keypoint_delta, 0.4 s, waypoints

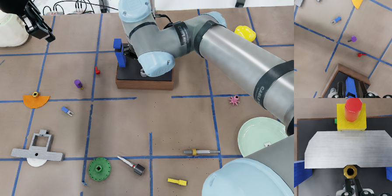R -46 664 466, 1 98 21, 100 0 -4, 10. L -288 439 402, 14 99 7, -44 0 90, 28. Camera 802, -5 91 42, 100 5 0

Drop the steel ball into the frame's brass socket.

R501501507509500499490500499 L500500500502500496498500504
